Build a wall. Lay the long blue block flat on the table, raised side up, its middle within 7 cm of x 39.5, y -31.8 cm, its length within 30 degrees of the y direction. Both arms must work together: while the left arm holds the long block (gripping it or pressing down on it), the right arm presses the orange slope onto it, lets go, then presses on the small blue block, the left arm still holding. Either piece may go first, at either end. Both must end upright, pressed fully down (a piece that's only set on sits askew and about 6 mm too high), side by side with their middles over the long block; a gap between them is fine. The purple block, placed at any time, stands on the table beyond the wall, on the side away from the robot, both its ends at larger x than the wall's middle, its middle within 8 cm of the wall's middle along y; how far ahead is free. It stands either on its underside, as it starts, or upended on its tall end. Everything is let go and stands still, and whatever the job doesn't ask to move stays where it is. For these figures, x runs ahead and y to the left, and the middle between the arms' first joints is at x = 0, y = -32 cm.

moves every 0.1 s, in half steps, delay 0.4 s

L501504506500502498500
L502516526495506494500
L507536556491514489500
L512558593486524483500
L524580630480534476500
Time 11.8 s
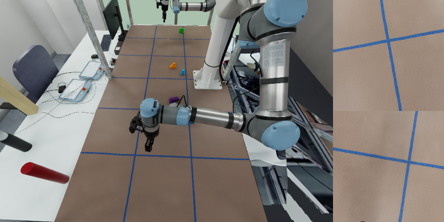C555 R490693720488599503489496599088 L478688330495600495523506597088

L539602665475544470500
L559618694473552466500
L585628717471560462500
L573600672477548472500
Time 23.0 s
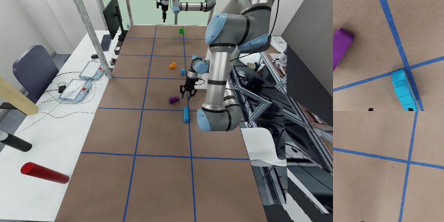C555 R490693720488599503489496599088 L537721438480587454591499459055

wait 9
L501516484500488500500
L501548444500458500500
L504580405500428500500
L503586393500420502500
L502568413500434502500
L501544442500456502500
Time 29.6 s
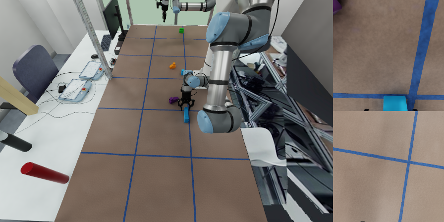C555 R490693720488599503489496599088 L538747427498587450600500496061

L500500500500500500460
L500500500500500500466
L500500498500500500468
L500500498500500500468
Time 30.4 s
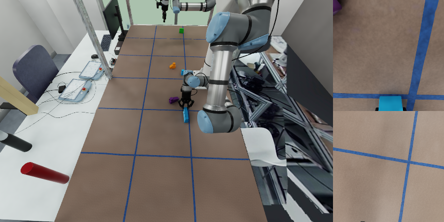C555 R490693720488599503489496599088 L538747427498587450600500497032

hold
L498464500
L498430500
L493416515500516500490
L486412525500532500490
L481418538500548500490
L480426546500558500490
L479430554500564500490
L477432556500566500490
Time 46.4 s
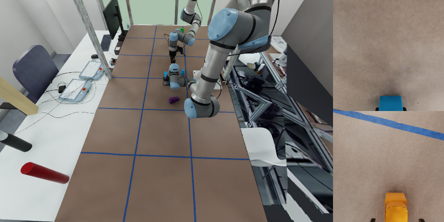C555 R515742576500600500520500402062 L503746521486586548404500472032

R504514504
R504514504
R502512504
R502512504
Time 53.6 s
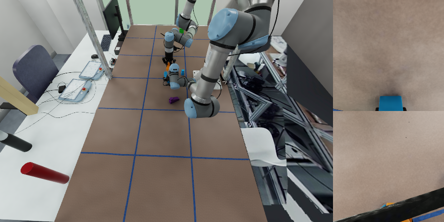C555 R504727546500600500595500467031 L503746521486586548404500472032

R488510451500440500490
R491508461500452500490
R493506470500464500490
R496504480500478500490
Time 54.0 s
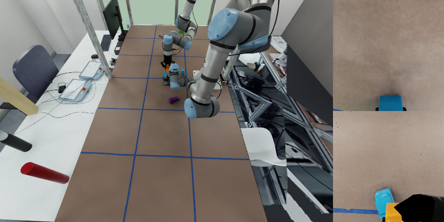C555 R501729538500600500600500502031 L503746521486586548404500472032

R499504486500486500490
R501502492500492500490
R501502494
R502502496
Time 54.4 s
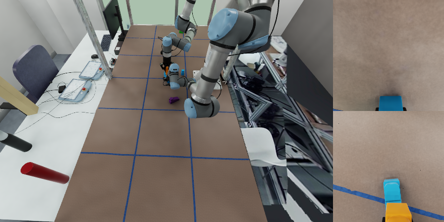C555 R500729533500600500597500523031 L503746521486586548404500472032

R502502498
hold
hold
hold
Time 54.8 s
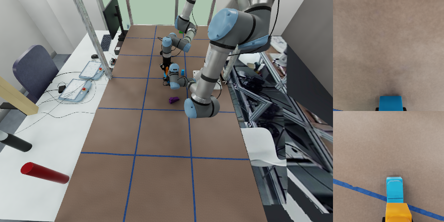C555 R500730532500600500596500527031 L503746521486586548404500472032

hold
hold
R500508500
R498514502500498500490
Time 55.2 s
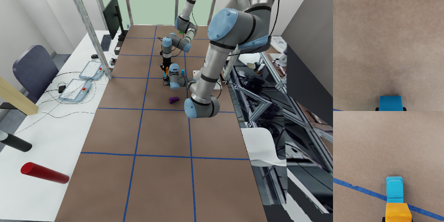C555 R500730532500600500596500528031 L503746521486586548404500472032

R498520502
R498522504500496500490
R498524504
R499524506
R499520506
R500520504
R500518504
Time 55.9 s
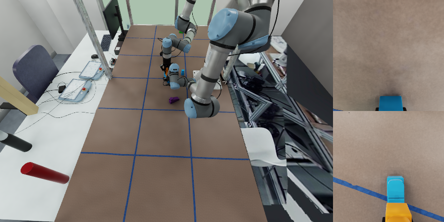C555 R500732532500600500596500529031 L503746521486586548404500472032

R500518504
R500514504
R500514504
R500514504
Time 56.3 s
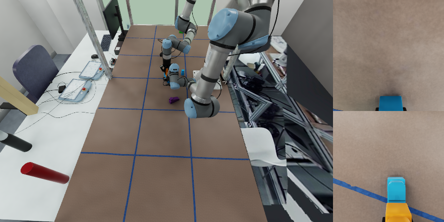C555 R499734532500600500596500529031 L503746521486586548404500472032

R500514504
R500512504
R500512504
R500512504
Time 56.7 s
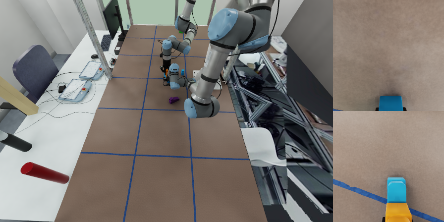C555 R500735532500600500596500530031 L503746521486586548404500472032

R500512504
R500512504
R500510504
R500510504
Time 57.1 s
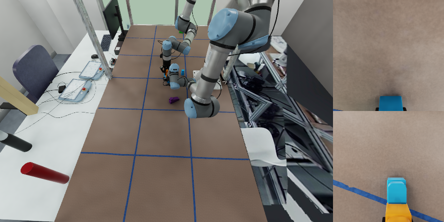C555 R500737532500600500595500530031 L503746521486586548404500472032

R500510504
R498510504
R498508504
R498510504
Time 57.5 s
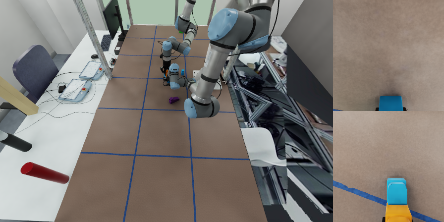C555 R500738532500600500595500530031 L503746521486586548404500472032

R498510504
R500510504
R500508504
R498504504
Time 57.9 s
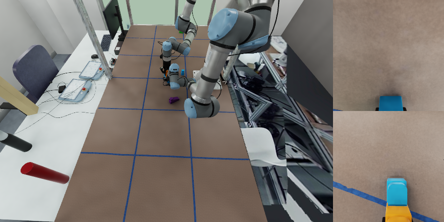C555 R500739532500600500595500530031 L503746521486586548404500472032

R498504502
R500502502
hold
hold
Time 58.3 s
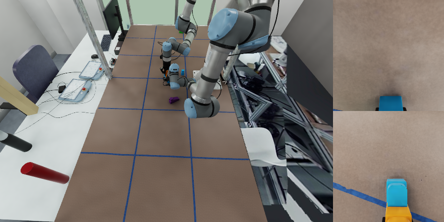C555 R500739532500600500596500530031 L503746521486586548404500472032

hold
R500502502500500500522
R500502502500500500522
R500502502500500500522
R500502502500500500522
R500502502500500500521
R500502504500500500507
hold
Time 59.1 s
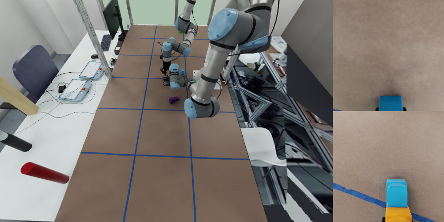C555 R500740532500600500596500530032 L503746521486586548404500472032

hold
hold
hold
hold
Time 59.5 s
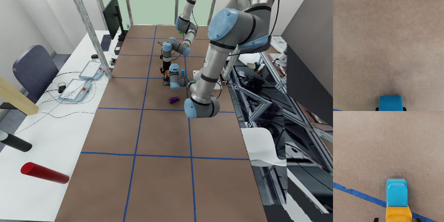C555 R500740532500600500595500530053 L503746521486586548404500472032

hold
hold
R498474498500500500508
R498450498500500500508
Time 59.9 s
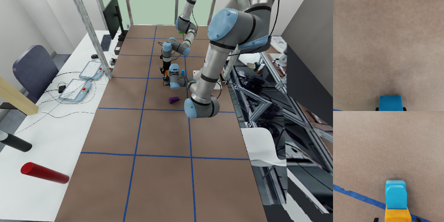C555 R500740533500600500595500530053 L503746521486586548404500472032

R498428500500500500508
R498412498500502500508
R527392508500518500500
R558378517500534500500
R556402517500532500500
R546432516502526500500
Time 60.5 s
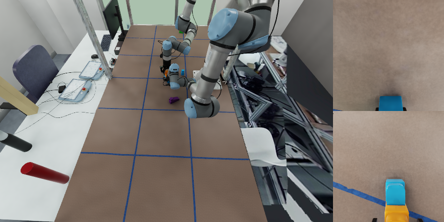C555 R500736533500600500595500530060 L503746521486586548404500472032

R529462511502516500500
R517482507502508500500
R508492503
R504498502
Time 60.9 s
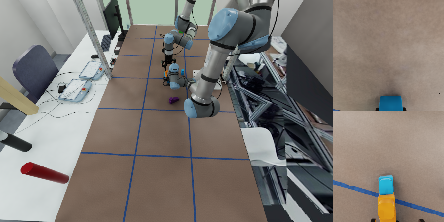C555 R504722534500600499598500521062 L503746521486586548404500472032

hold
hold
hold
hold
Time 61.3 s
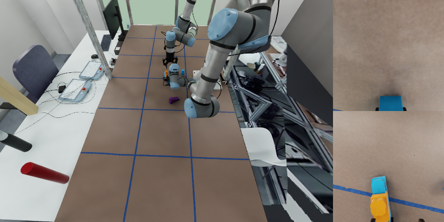C555 R507719535500600500599500516062 L503746521486586548404500472032

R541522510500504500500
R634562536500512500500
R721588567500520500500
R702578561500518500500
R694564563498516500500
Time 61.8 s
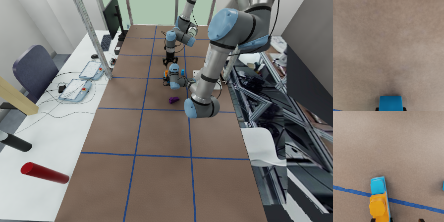C555 R507719535500600500599500515062 L503746521486586548404500472032

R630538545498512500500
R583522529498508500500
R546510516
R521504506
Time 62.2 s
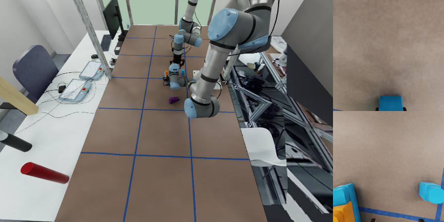C555 R527728540500600501600500509062 L503746521486586548404500472032

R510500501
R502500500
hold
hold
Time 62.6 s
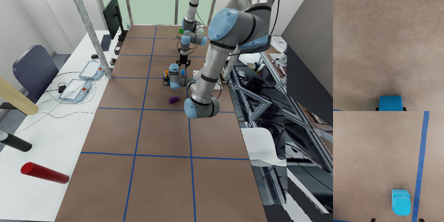C555 R539731545500600500600500505062 L503746521486586548404500472032

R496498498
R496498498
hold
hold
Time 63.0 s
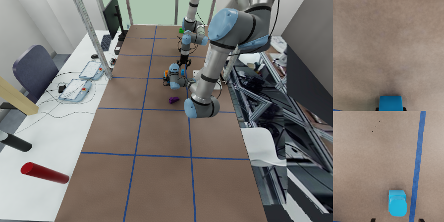C555 R540731545500600500600500505062 L503746521486586548404500472032

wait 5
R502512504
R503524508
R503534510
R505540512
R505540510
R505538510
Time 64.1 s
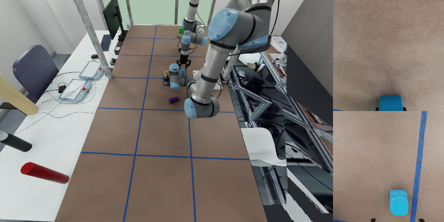C555 R540732545500600500600500505062 L503746521486586548404500472032

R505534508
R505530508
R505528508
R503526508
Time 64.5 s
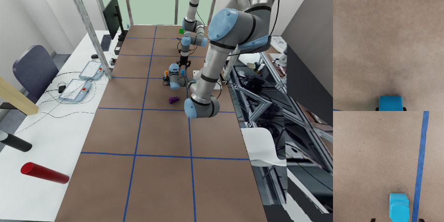C555 R540736546500600500600500505062 L503746521486586548404500472032

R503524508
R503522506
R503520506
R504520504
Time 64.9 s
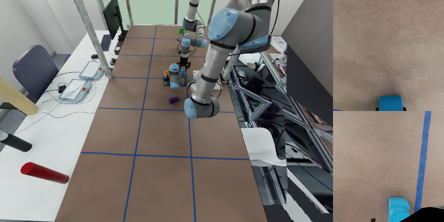C555 R540739547500600500600500505062 L503746521486586548404500472032

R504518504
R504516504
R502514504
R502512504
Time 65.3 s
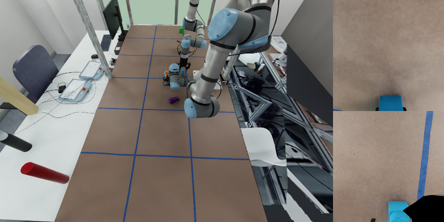C555 R540742548500600500600500505062 L503746521486586548404500472032

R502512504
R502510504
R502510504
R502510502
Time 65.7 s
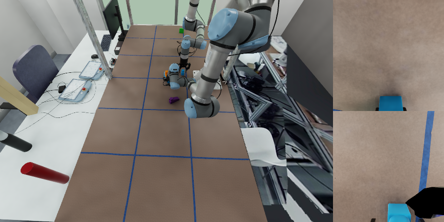C555 R541744548500600500600500505062 L503746521486586548404500472032

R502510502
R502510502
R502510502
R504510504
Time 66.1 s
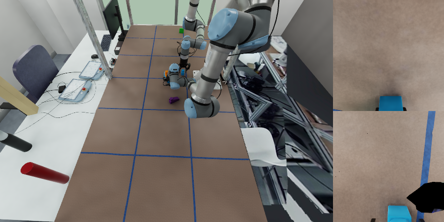C555 R541745548500600500600500505062 L503746521486586548404500472032

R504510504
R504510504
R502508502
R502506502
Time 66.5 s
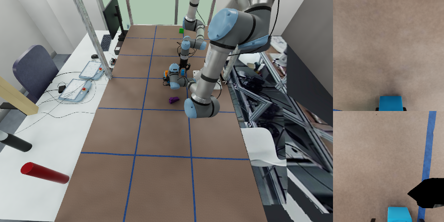C555 R541746549500600500600500505062 L503746521486586548404500472032

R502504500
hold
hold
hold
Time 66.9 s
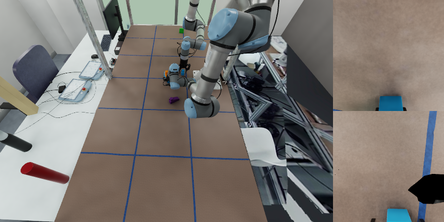C555 R541747549500600500600500505062 L503746521486586548404500472032

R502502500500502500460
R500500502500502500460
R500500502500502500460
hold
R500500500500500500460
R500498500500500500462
